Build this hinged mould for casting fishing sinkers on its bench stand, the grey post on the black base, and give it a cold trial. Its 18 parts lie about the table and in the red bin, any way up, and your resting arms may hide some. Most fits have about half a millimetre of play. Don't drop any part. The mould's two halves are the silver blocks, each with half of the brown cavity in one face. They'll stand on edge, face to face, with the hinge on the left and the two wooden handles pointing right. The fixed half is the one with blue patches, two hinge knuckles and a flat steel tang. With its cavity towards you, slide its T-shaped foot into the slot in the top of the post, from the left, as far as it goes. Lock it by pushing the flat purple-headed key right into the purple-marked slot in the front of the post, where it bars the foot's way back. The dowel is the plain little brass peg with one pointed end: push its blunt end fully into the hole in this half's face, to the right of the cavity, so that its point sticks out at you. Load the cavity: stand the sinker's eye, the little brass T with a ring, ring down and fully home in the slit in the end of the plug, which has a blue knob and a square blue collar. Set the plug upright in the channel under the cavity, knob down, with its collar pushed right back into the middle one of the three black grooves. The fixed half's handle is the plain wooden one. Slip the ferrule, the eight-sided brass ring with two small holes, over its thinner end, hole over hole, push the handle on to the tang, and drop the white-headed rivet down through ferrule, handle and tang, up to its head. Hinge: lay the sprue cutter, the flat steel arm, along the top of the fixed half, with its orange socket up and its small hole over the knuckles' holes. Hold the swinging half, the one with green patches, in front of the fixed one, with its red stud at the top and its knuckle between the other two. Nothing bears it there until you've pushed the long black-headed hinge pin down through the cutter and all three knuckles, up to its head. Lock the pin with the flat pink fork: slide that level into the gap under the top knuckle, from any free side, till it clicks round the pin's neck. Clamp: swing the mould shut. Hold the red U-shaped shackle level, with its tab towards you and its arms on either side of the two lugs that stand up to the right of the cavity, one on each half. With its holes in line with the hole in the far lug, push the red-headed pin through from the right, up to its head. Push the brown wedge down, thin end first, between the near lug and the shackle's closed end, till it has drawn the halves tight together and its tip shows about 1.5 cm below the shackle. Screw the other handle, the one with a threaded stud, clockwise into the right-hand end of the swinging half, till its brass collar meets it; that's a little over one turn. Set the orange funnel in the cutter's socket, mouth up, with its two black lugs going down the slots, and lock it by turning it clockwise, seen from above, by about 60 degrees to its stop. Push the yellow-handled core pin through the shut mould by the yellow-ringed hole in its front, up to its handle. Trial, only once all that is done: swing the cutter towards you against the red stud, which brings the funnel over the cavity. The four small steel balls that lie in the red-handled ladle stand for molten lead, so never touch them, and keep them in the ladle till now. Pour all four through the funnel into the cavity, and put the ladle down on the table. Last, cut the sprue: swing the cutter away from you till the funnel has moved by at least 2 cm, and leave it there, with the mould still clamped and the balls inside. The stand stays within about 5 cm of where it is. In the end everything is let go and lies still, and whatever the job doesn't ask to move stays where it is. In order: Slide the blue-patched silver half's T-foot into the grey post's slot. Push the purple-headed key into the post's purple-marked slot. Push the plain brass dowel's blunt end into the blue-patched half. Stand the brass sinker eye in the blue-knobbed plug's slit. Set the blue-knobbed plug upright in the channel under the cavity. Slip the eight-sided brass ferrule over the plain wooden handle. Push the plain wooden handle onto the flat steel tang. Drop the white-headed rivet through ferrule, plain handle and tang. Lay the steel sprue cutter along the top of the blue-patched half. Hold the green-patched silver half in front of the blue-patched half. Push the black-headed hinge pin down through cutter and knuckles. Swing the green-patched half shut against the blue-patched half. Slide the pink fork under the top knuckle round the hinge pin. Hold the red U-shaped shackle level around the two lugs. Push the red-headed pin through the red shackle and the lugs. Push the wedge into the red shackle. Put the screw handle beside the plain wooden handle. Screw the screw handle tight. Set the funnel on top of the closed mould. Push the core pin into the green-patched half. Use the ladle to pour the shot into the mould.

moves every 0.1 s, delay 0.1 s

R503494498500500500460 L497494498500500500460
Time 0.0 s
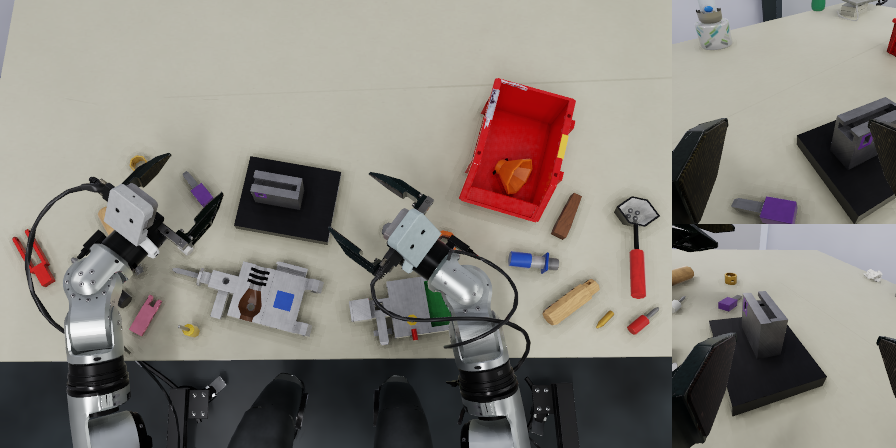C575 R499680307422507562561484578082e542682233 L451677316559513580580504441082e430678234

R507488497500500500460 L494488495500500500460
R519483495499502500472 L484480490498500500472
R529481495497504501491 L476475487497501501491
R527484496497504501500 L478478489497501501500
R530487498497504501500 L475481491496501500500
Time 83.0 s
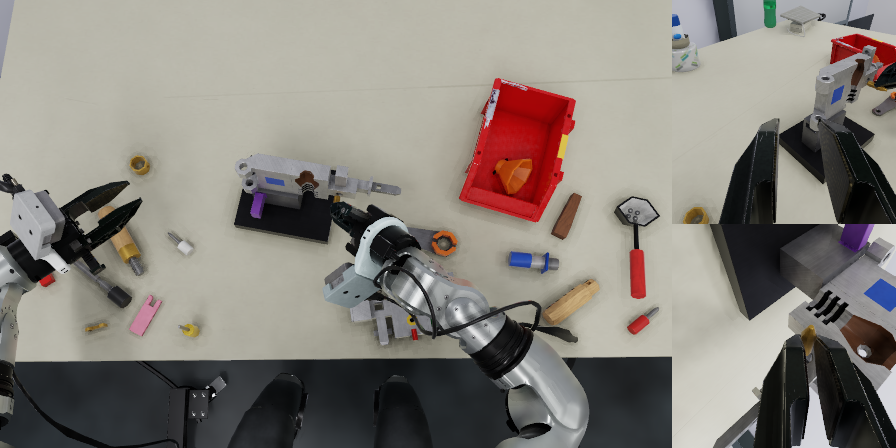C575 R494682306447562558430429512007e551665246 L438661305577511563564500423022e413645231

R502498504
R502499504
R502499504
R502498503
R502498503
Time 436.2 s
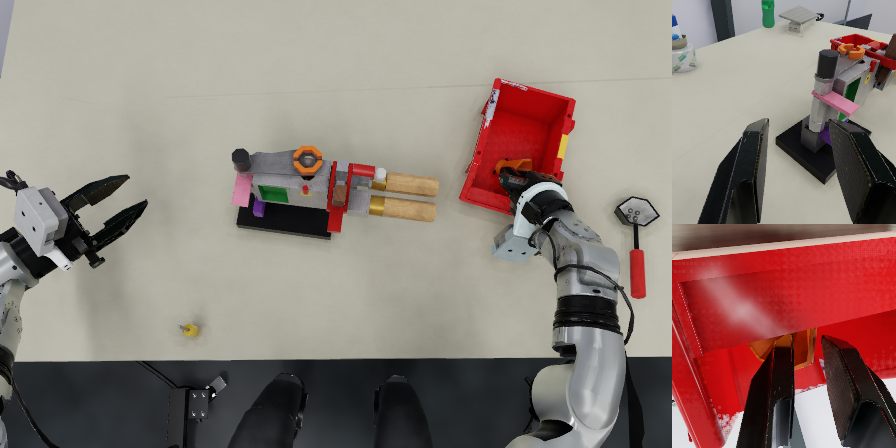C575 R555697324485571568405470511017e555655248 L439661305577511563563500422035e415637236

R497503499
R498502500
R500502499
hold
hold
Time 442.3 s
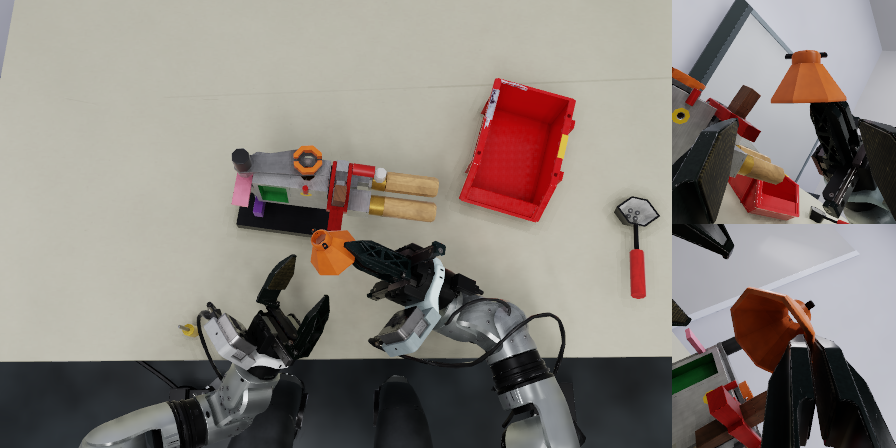C575 R496656287417451528552415507003e552675234 L487666281544443569552454428070e432680232

R493501500
R496500499
R497499498
R497499498
R498499498
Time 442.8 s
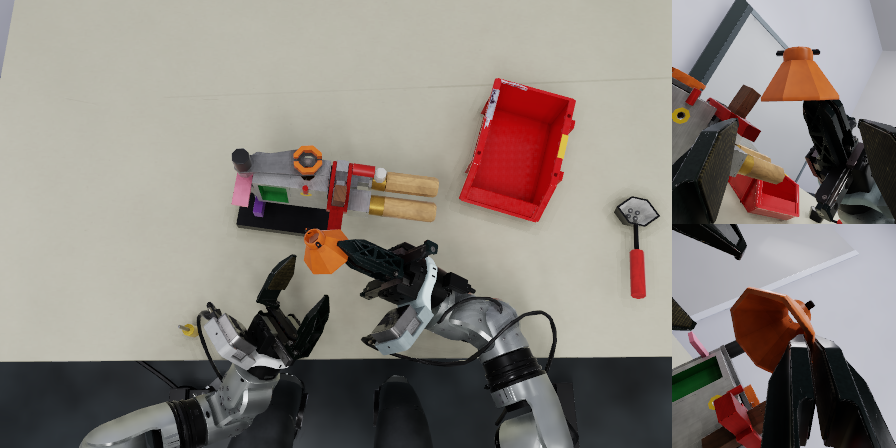C575 R495656288417451527553416508003e550675235 L487666281544443569552454428070e432680232

R499499498
hold
hold
hold
L507493508500500498500
L514485517500499496500
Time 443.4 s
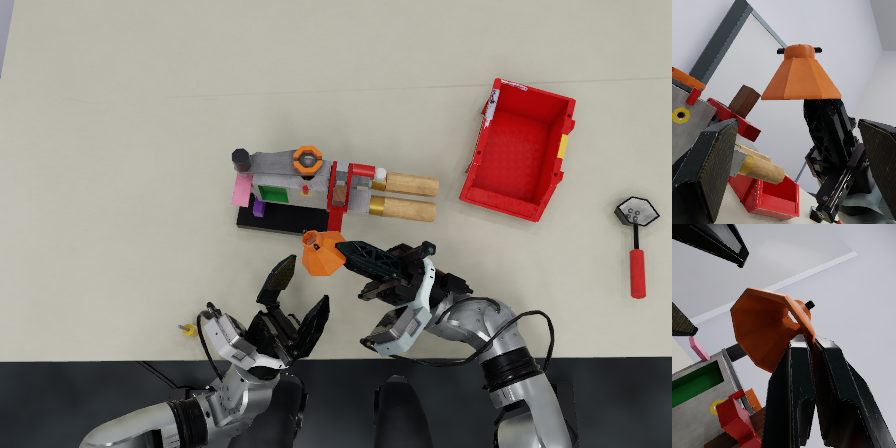C575 R494656287418450527554416509003e550676235 L488665281544443569552454428070e433680233

L514483520500499497500
L510486518
L505493511
L502496505
L500498502
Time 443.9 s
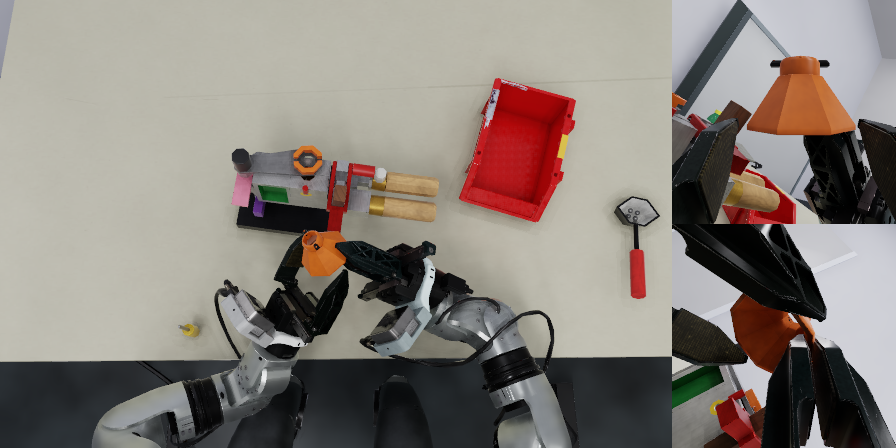C575 R494656287418450527554416509003e550676235 L493660287542442569551452428070e436681238

L500498501
L500498501
L499498501
L500498501
hold
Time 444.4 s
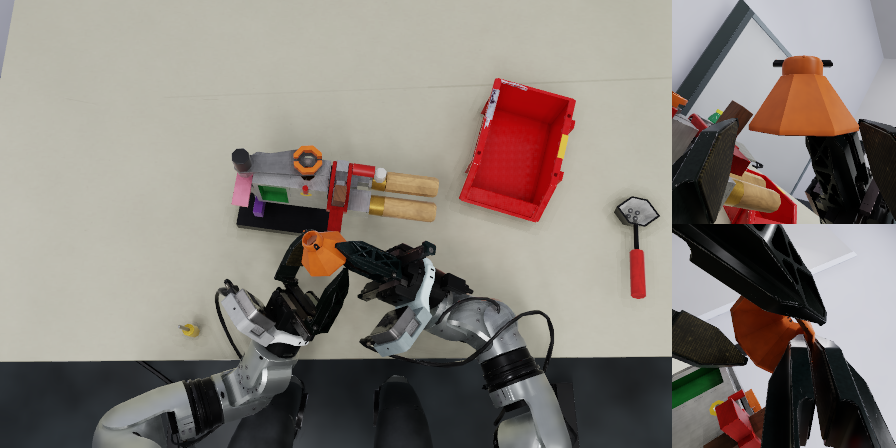C575 R494656287418450527554416509003e550676235 L493660288542442570551452429070e436681238

L500499500500500500469
L500500500500500500469
L500500500500500500481
L499500500500500500486
L499500500500500500486
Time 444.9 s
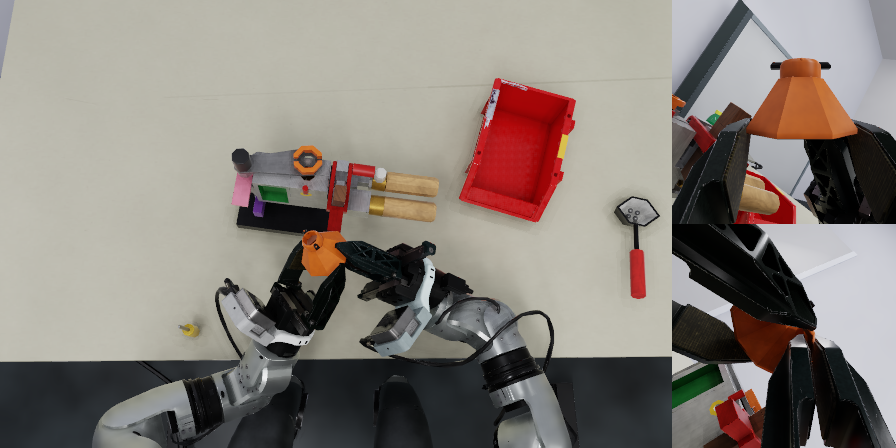C575 R494656287418450527554416509003e550676235 L493660288542442569551452429054e436681238

L499500500500500500486
hold
hold
hold
hold
R500500501500500500514
R500500501500500500512
R500500501500500500509
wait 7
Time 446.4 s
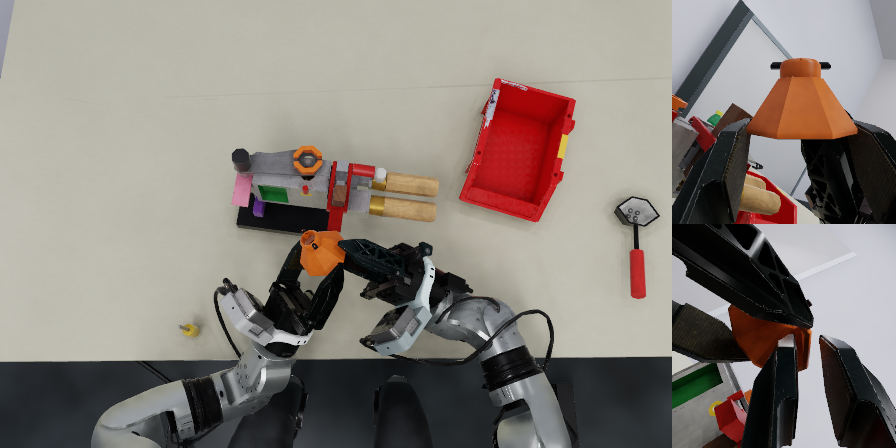C575 R494656288418450526554416509014e550675235 L492660288542442570551452429054e436681238

R506504498
R513507497
R526508497497502500500
R537506500494505500500
R538499503489507502500 L499492491504502502490
R534493506485507503500 L497485481507504505490
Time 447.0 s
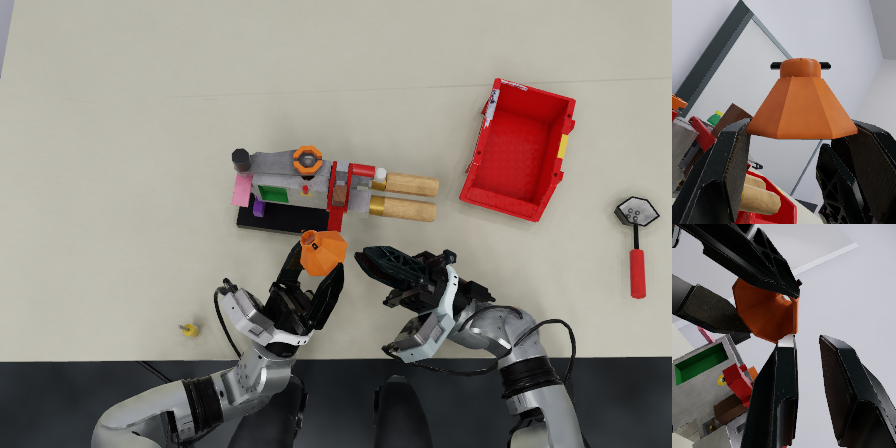C575 R503659286418451531554417512014e554673232 L492659287542441569551452429054e436680238

R526492507482505504500 L503482483512507509490
R521494507479504504500 L511485491515508511490
R517499508477503504500 L517488498517509512490
R516502508476502503500 L516493502516508514490
R514505508476501503500 L514495505515508514490
